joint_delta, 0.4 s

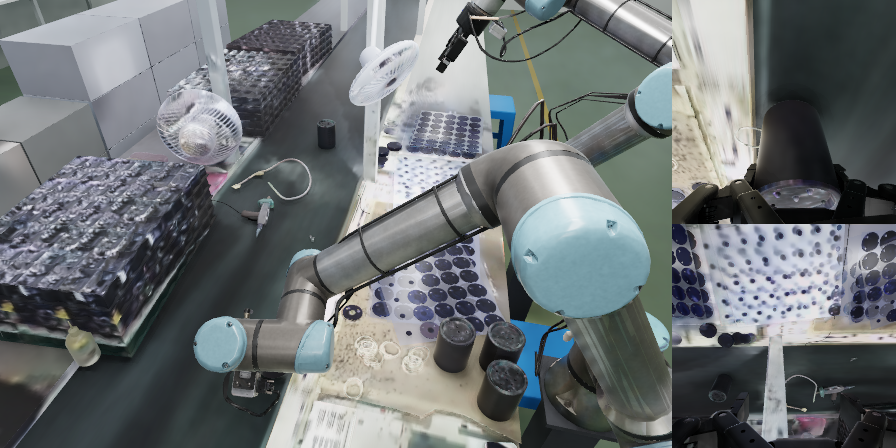R joints 45 -126 111 -96 -70 -41, 378 -368 413, 48 1 -88, 1 100 1, 88. L joints 98 -56 94 -125 -128 94, 633 366 58, 5 -62 -78, 100 9 -1, 73. Camera 369 888 812, 19 -77 -61, -97 -24 0

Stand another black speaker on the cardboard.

L500472487537501500486
